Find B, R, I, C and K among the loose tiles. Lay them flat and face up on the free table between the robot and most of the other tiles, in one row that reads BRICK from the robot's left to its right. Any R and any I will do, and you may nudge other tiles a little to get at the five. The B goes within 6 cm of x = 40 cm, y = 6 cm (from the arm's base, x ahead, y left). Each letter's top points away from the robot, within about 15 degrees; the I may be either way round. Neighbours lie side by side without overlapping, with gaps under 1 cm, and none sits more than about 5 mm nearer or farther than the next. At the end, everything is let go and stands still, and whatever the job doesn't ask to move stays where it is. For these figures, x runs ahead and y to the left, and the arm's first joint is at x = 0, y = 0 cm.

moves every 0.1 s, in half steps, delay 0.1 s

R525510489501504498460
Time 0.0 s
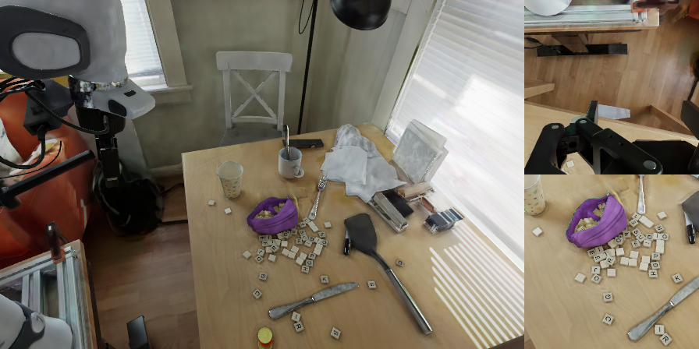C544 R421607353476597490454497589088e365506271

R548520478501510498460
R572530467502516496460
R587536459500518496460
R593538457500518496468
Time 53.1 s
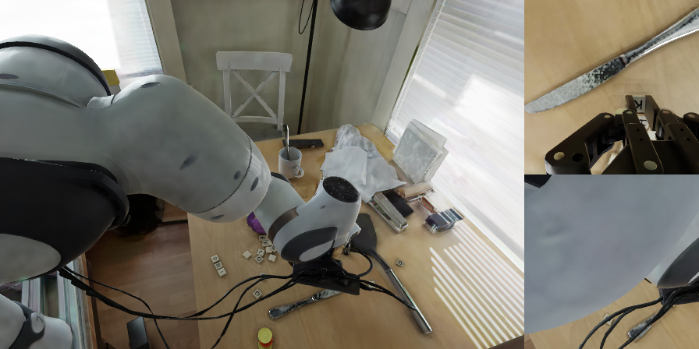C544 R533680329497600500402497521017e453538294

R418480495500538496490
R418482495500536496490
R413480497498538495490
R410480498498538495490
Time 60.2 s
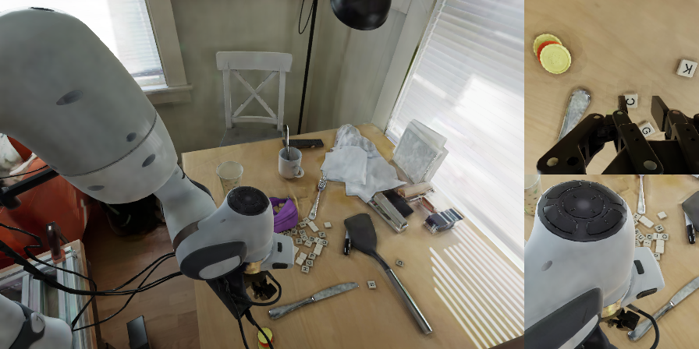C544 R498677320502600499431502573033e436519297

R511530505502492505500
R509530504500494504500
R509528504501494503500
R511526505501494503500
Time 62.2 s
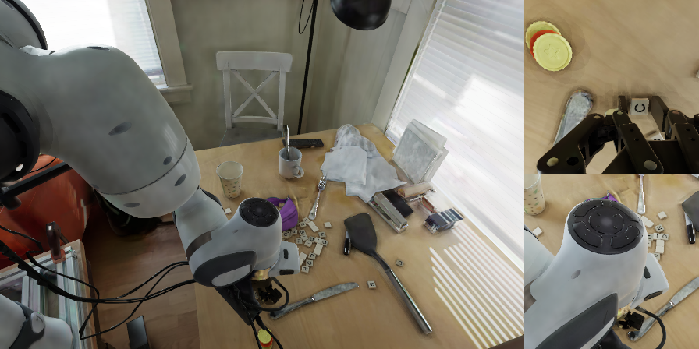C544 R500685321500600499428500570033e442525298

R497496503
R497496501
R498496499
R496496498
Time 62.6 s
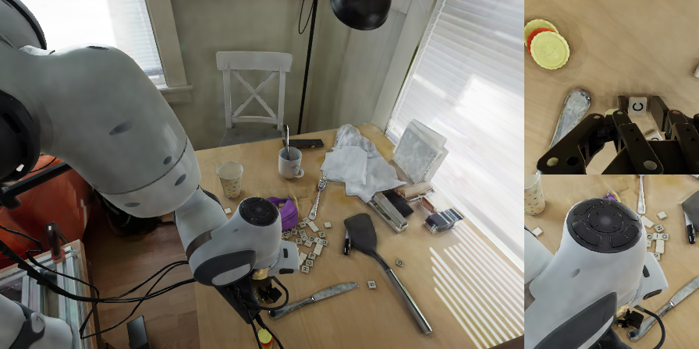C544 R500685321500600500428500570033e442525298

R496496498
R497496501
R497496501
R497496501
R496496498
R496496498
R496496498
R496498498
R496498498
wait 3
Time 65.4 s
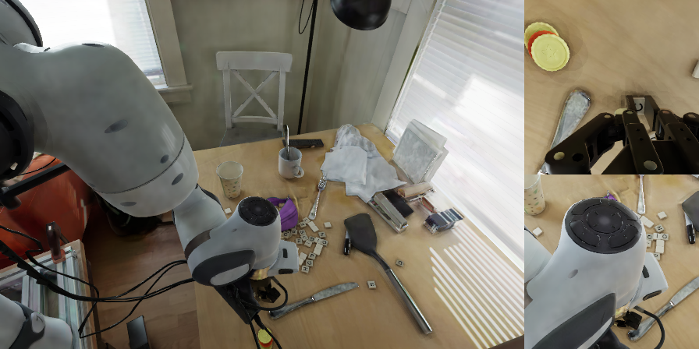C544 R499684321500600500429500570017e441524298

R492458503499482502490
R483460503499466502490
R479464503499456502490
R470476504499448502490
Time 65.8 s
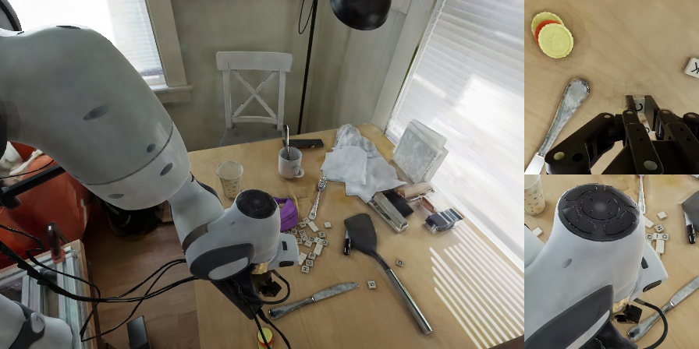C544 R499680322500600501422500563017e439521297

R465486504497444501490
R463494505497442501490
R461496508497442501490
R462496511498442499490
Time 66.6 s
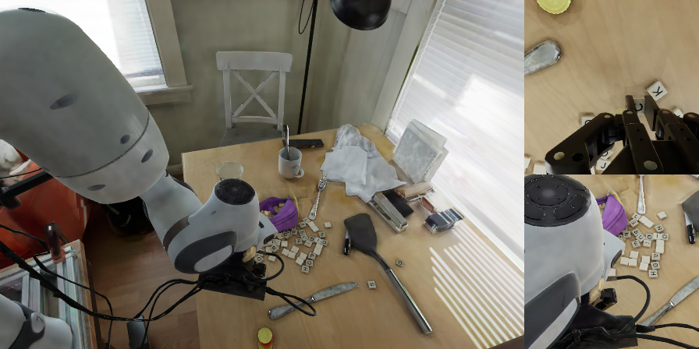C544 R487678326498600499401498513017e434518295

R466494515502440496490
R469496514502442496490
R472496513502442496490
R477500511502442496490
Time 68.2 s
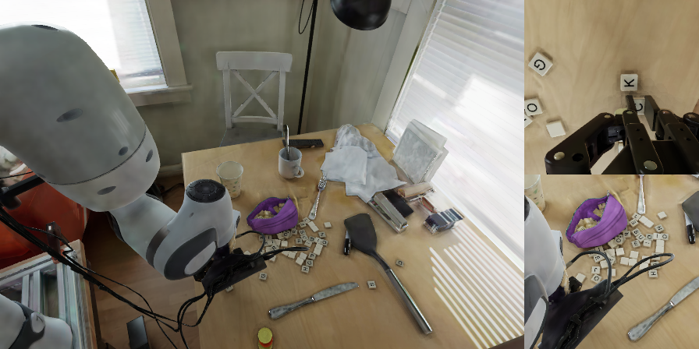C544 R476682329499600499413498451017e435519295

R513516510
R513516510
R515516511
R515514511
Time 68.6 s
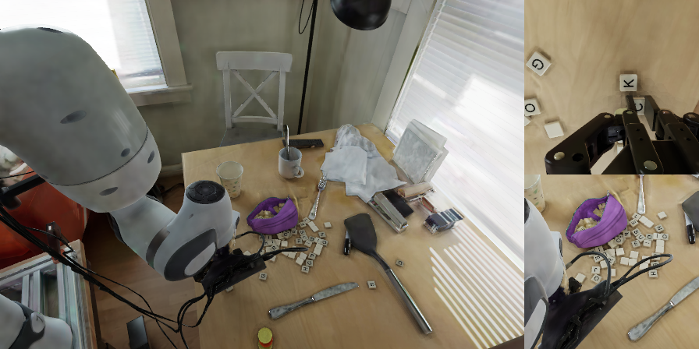C544 R476682329499600499413499450017e436519296

R511514510
R507510508
R505506504
hold
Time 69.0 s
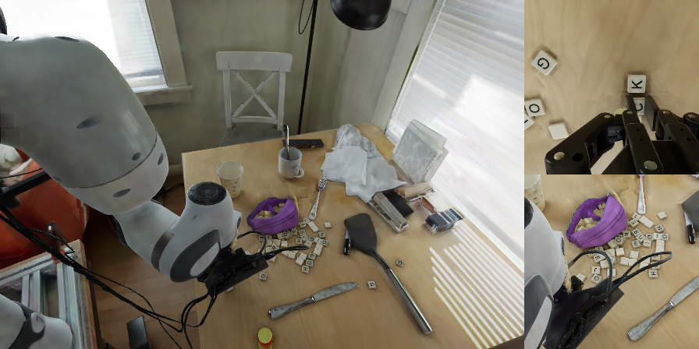C544 R477684331500600500414500449017e437521297

hold
hold
hold
hold
R498498499500500500514
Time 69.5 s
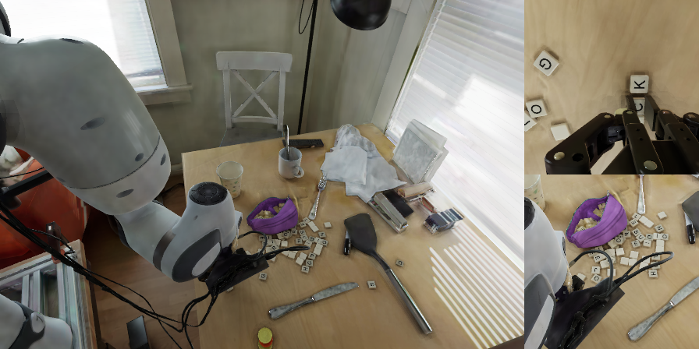C544 R478684331500600500414500450017e438521297

R498500499500500500512
R498500499500500500511
hold
R498490499
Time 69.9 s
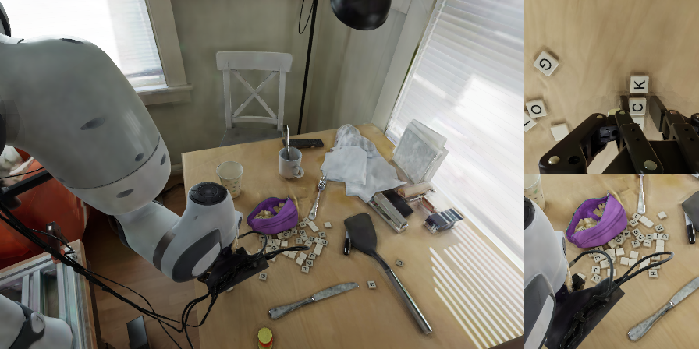C544 R478684331500600500414500450028e438521297

R498480499
R497452503500500500540
R494426504500500500540
R485398508497500501540
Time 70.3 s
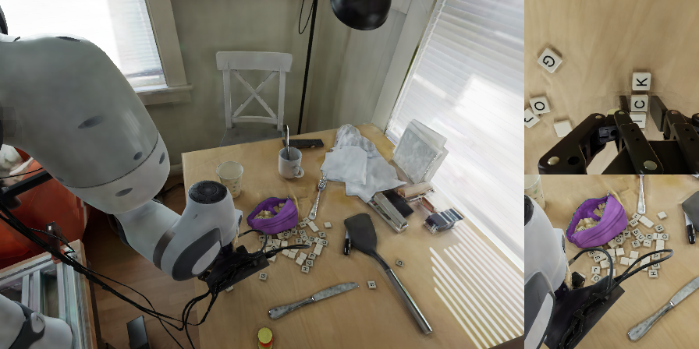C544 R478683332500600501413501450035e436520296

R475382511495498502540
R463380518495496502538
R453384525495496502528
R449400525495494502519
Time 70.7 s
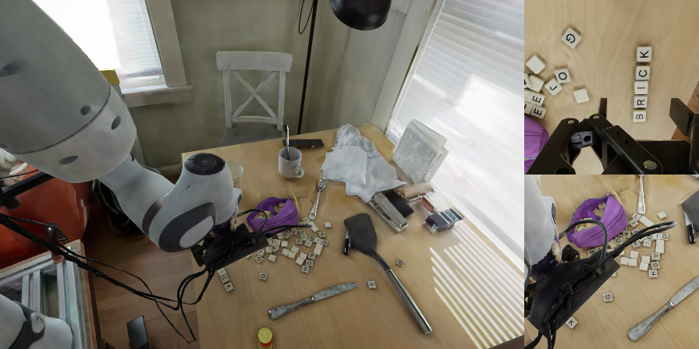C544 R478669339501600502412502452075e426512294

R450412523495494502509
R455432517495494502500
R462446511495496502500
R470464497494496504500
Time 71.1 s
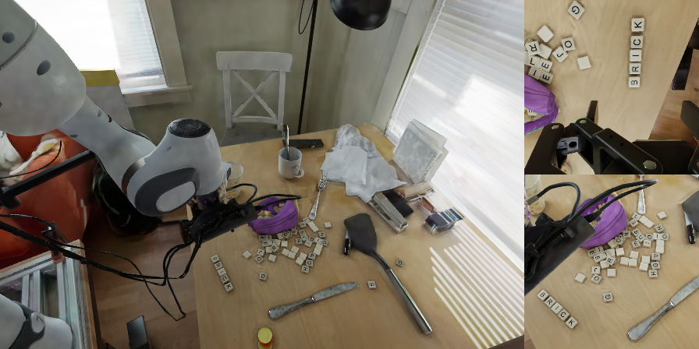C544 R472657346501600502413502451088e412507295

R478478490496496505500
R482488487496496505500
R484492488497496505500
R484494488497496505500
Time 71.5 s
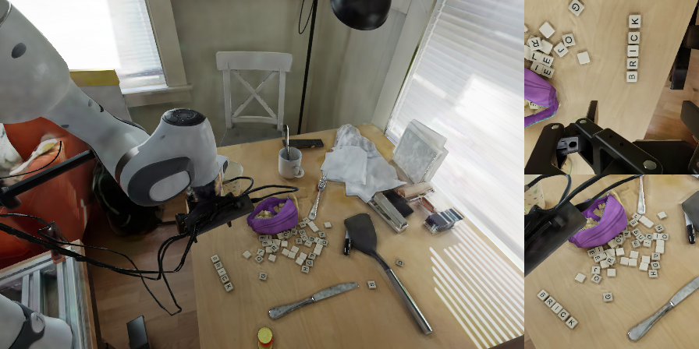C544 R471654347502600500413502451088e408505296

R484494488497496505500
R487492490
R493492492
R496494494
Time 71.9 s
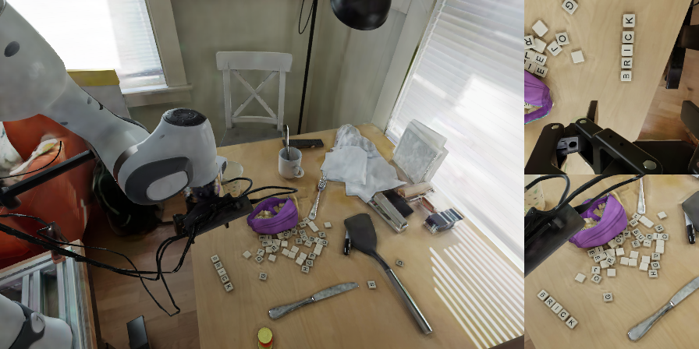C544 R469654346499600500413499450088e407505296

R500498496
hold
hold
hold
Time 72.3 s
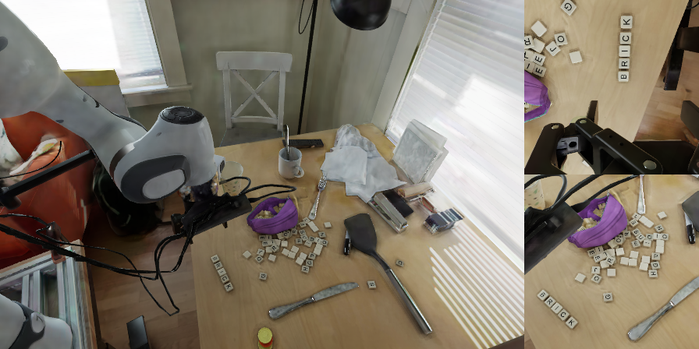C544 R469653346500600499414499449088e405505296

hold
R501502503
R500502504
R500502504
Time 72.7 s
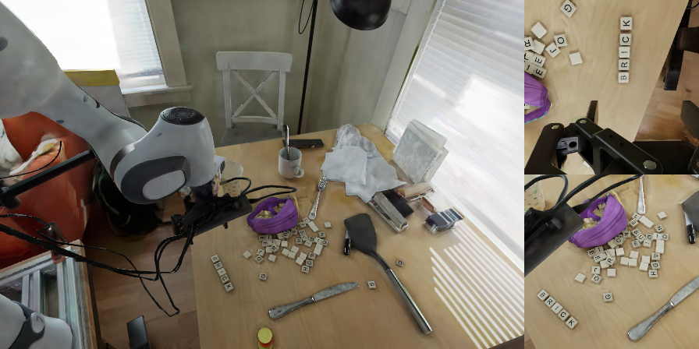C544 R469653345500600499414499450088e405505296

R501502503
R501502503
R501502503
R501502503
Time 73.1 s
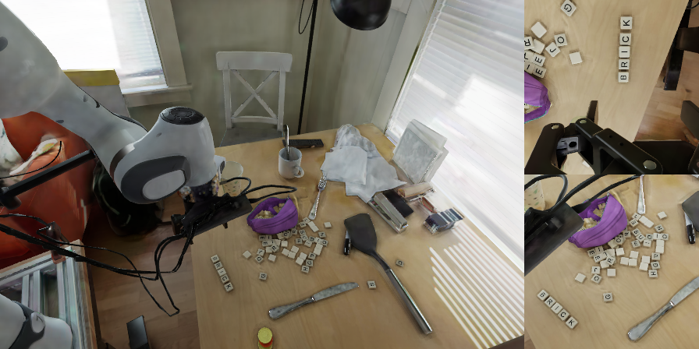C544 R469653345500600499414499449088e405505296

R501502503
hold
hold
hold
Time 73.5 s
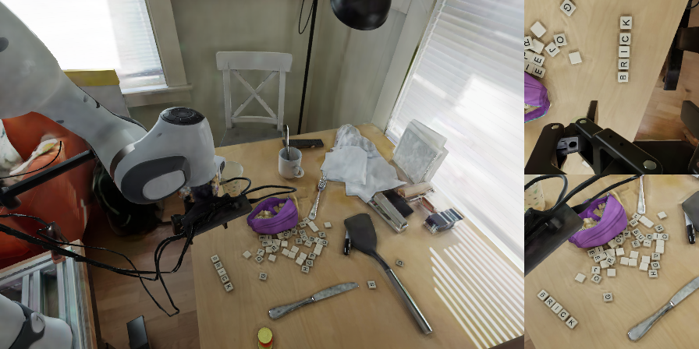C544 R469653345499600499414499449088e405505296

R503500503
R503500503
R503500503
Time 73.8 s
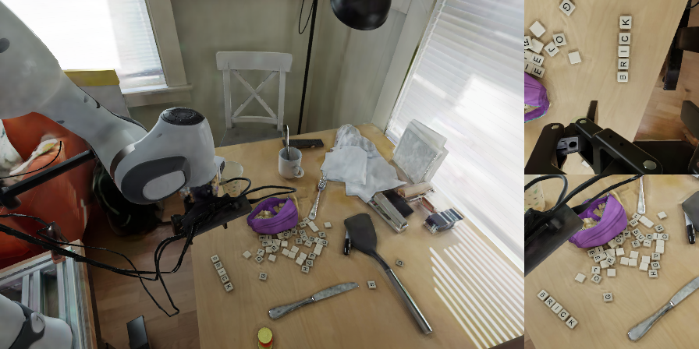C544 R469653345499600499414499449088e405505296

hold
hold
hold
hold
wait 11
done
